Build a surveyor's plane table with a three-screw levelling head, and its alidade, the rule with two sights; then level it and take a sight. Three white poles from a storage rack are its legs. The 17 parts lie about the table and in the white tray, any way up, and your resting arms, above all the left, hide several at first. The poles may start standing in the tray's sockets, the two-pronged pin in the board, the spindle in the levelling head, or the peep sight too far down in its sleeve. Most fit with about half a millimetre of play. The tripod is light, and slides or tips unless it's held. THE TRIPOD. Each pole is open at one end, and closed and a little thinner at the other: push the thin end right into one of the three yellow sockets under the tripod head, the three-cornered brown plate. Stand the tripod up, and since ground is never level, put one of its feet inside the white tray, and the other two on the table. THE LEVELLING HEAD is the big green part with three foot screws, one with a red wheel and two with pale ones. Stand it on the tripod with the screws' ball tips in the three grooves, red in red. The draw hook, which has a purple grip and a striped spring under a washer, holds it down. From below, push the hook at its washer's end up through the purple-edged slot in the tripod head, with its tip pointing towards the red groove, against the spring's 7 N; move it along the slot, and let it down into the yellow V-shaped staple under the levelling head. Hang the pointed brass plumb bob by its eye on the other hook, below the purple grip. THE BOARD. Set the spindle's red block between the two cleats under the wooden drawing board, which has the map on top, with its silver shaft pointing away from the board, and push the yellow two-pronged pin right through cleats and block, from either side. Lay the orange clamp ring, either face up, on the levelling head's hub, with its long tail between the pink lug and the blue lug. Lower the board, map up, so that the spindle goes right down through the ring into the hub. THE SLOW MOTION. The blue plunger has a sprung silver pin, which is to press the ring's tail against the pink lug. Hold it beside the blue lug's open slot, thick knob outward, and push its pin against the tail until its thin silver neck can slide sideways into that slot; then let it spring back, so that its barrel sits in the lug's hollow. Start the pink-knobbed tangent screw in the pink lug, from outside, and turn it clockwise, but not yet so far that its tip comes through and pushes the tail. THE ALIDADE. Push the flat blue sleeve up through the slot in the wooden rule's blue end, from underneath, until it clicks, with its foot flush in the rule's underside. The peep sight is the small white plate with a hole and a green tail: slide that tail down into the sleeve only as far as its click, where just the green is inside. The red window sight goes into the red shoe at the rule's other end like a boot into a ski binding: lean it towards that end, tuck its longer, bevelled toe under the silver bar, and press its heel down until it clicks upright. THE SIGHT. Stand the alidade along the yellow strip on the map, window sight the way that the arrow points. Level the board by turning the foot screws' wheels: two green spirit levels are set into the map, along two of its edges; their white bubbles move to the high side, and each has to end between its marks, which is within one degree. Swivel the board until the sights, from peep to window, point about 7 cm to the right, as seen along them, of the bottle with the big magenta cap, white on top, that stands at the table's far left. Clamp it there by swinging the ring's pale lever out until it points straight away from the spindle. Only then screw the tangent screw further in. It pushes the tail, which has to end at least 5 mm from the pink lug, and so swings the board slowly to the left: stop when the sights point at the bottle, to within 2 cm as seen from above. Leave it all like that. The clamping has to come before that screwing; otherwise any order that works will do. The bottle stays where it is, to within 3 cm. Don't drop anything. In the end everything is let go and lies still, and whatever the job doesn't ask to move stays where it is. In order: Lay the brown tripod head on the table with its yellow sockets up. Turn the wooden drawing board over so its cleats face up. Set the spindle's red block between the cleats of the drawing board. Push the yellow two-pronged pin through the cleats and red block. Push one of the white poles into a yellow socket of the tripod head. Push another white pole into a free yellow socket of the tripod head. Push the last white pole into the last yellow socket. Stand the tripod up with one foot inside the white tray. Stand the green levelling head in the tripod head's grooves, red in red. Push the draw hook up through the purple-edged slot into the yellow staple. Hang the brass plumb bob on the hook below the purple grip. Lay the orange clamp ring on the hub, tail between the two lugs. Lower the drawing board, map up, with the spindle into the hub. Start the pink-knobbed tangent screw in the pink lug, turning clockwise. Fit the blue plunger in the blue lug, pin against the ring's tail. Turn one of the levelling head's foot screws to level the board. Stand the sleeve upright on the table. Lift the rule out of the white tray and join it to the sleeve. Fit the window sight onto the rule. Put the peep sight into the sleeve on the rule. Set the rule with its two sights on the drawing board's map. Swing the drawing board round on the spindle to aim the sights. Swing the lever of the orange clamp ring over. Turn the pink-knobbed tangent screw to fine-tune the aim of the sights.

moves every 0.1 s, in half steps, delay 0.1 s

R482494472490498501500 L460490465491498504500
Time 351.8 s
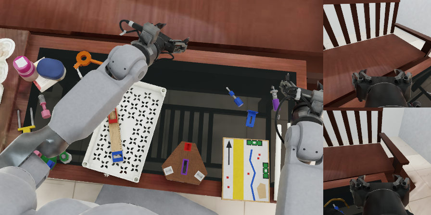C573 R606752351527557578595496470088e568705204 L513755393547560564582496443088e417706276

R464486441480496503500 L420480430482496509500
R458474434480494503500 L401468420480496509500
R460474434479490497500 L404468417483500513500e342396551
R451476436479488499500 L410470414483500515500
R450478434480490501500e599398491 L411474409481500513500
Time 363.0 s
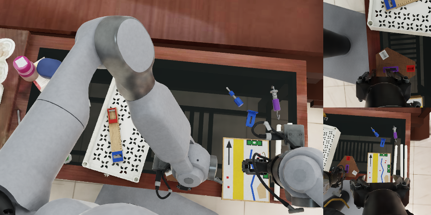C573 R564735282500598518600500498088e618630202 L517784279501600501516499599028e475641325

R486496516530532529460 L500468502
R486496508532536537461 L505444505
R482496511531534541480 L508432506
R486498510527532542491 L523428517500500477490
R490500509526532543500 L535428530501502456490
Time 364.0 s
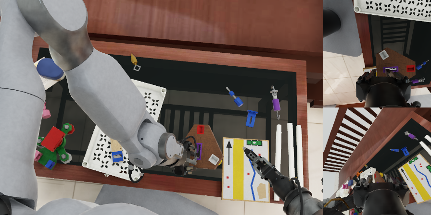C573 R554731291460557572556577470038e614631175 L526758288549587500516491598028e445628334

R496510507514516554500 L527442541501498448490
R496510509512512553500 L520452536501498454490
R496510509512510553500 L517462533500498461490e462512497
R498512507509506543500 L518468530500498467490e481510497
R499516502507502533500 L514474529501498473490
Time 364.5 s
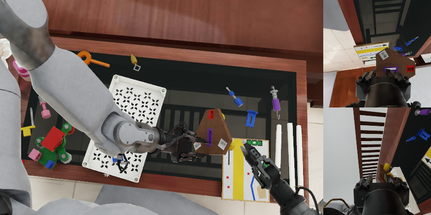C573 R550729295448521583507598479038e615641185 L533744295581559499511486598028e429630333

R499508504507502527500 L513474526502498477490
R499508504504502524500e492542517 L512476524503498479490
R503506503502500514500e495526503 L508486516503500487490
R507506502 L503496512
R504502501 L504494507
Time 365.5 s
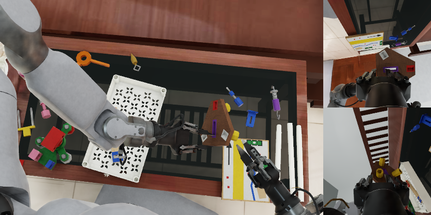C573 R549730296446506584486598484038e614650191 L536739299590544500508483598028e425633333

hold
R491502513
R485506522
R484506525500498502500
R490506519
R494504516
R493502514
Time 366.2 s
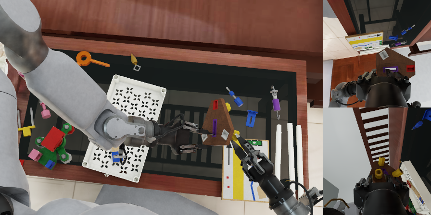C573 R546731300445505583485598484038e614653195 L536739300590544500508483598028e425633333

R493502514
R493502514
R495500514
R497500511
R500500508
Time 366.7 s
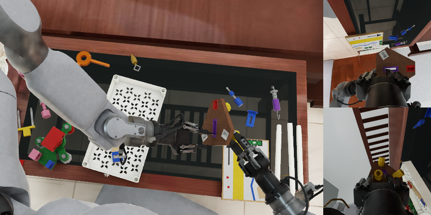C573 R544732303445505583485598484038e614654197 L536739300590544500508483598028e425633333

R501500504
hold
hold
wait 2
R502500501500500500462
R502500501500500500462
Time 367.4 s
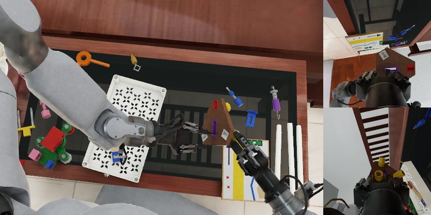C573 R544731304445505583485598484031e613654197 L536739300590544500508483598028e425633333

R500502500500500500475
R500502500500500500476
R500502500500500500476
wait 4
L500500498500500500514
L500500498500500500509
L500500498498500500507
hold
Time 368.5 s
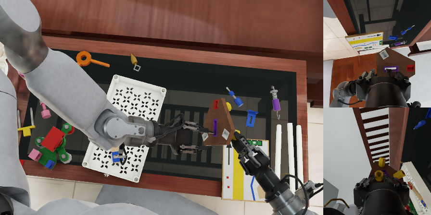C573 R544732304445505584485598484025e613654197 L536739300590544500508483598036e425633333

hold
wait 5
L492496500
L484492500
L475488500
L473492499
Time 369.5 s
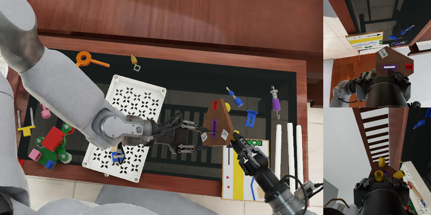C573 R544732304445505583485598484025e613654197 L534737300590544500508483598036e423632332

L475496498
L479498497
L481498499e471502493
L483498498e471502493
L485498500
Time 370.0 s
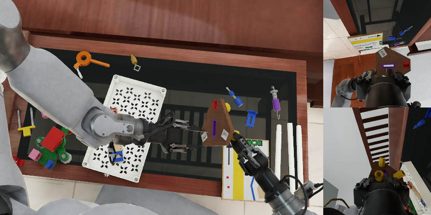C573 R544732304445506583485598484025e613654197 L529735300590544500508483598036e417629331

L484498496
L487500497
L491504498
L495504497
L496504499
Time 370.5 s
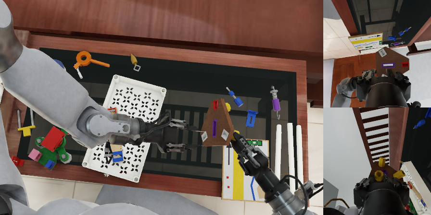C573 R544732304445505583485598484025e613655197 L527734300590544500508484598036e413628330

L496506499
L496506499
L498504499
L498504499
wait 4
R491524506511500472490 L448502505492488510525
R481546513521500447490 L395504510484476519524
R472556513522496441490 L376508507480470520516
R474558513521496439490 L380512506480470520500
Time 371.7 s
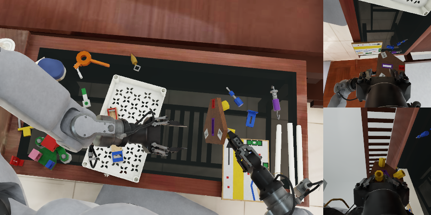C573 R541738306447510584511599495025e613657200 L513736301585552507498491600058e403624326

R479556514521494439490 L380520506482468519500
R476554512522492441490e489526521 L381520510484468519500e402476430
R479554516521492439490e487526522 L380526508484468519500e406480423
R480556518519490439490 L383524511486466516500
R478552518520488441490 L383528510487464516500
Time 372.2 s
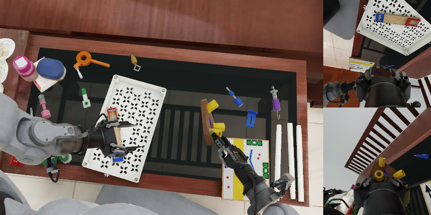C573 R535753310451523584564575516025e610663207 L480743303570569520470503595060e380618311

R482552517521486439490 L383530511489464515500
R479554514519484439490e483528521 L383534510489464513500
R479554516519484439490e480534509 L381536512489464513500
R484554519518484442490 L379542511491466515500
R480550520518480442490 L381544512494466516500e487498483
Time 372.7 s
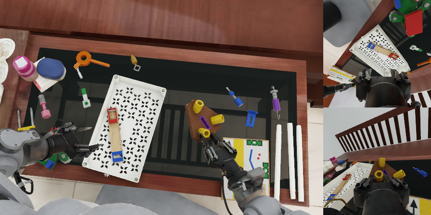C573 R529768314455536582589524539025e605669217 L450752306552579532440507579060e372613301

R482550519518480442490 L383546511493466514500e476508471
R481552515515480445490e474526529 L391544511497466511500
R485546512511482456490e478524520 L410540511498472509500
R491538513510486466490 L427536506498478507500
R496538509505492480490 L442532507499482504500
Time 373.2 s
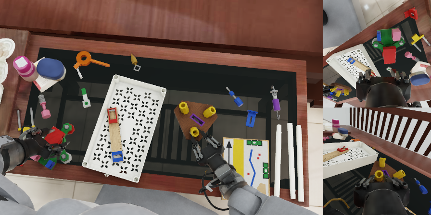C573 R524781317459546579580476555025e600675226 L423763308533585540419503559060e367615296

R501538504502498493490 L452530504499484504500
R506524500 L474516503500492502500
R504508499 L493504504
hold
R500496502
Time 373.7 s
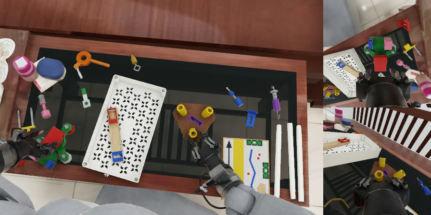C573 R524788318460547579577470557025e596678229 L415767309527586543415501552060e365618292

R500496502
R500496502
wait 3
R500506500
R500512500
R502516500499500502490
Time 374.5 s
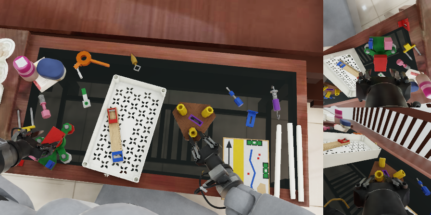C573 R524788318460547579577470556025e596678229 L415767309527586543415501552060e365618292

R502510500
R502510501
R500510502
R500512502
R500500500
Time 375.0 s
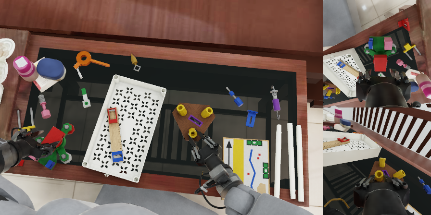C573 R524790319460546579577471556025e595679229 L415767309527586543415501552060e365618292

R500500500500500500490
hold
hold
R500502500500500500514
R500502500500500500514
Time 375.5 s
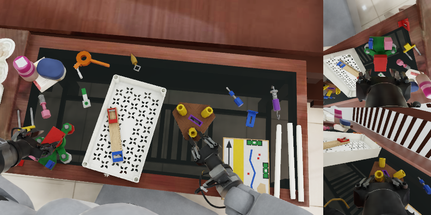C573 R524790319460546579578471556025e594680229 L415767309527586543415501552060e365618292

R500502500500500500512
hold
hold
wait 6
R517480469
R535462437499502502500
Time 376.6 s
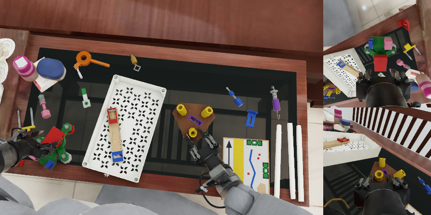C573 R524789318459545579578471556038e595679227 L415767309527586543415501552060e365618292

R566456419496516516500
R577452420495526530500
R583462415493534543500
R583468415494538549500e521482387
R573480415495538551500e505496391
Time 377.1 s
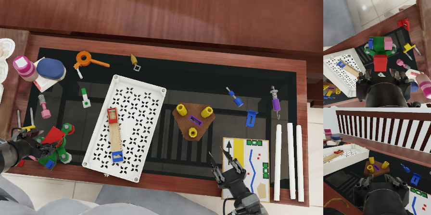C573 R543778298466539586592495539038e605671208 L415767309527586543415501552060e365618292

R570488420496540555500
R560494427498536556500
R563500424497536554500
R561504424500538558500e437524382
R555510426502534557500e441524416
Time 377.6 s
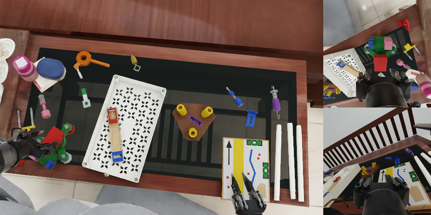C573 R558774279479525594589546508038e598675175 L415767309527586543415501552060e365618292

R543518433504530557500
R539520436504530557500
R528526439507526558500
R522530441509524560500e421546465
R516540448511524559500e412556477
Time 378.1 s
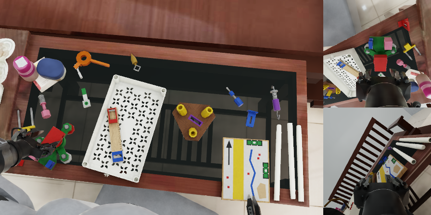C573 R566777264494511599549587493038e583683162 L415767309527586543415501552060e365618292

R512544449511522557500
R499548463510516547500
R494546475508512537500
R488538501506508525500
R492530517504506515500e452536529
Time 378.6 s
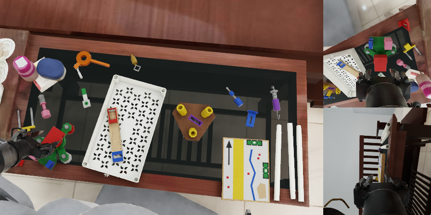C573 R564787255506501600505600499038e564697163 L415767309527586543415501552060e365618292

R498516515502504508500e471518514
R507506504
R508500500
R505498503
hold
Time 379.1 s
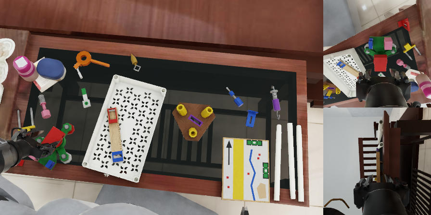C573 R563790257508500600500600500038e558701166 L415767309527586543415501552060e365618292

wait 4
R500500500500500500487
R500500500500500500487
R500500500500500500491
hold
hold
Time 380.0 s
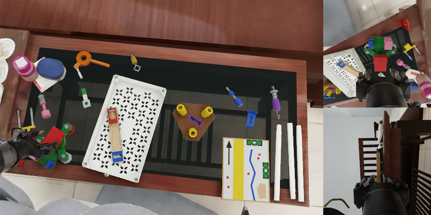C573 R563790257508500600500600500026e558701167 L415767309527586543415501552060e365618292

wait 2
R501500512
R502500524
R503498534
R500498533
R499498529
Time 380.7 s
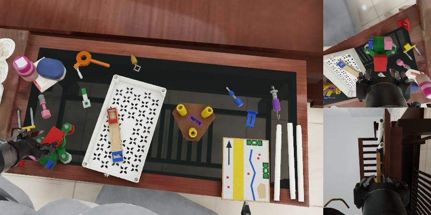C573 R564790262508500600500600500026e559701168 L415767309527586543415501552060e365618292

R498500517
R497500513e487504497
R497502513e487504497
R502502514
R500502515
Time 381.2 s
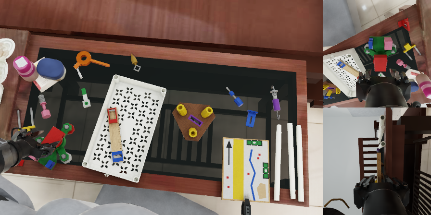C573 R565790266508500600500600500026e558702169 L415767309527586543415501552060e365618292

R498500517
R498500515
R497500511
R497500505
hold
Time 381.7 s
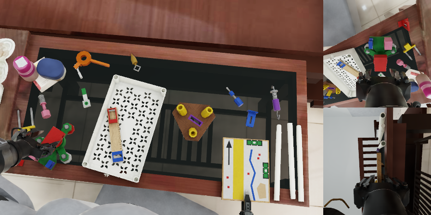C573 R565790269508500600500600500026e558703170 L415767309527586543415501552060e365618292

hold
R498500500500498500474
R498500500500498500474
R498500500500500500486
R498500500500500500489
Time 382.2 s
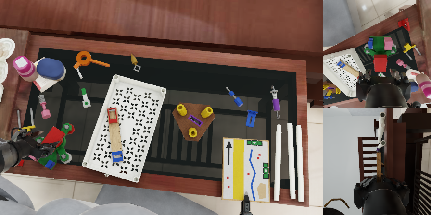C573 R565790269508500600500600500012e558702170 L415767309527586543415501552060e365618292

R498500500500500500489
R498500500500500500489
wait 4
R500484500
R500470500
R504460501
R503458503
R500472502
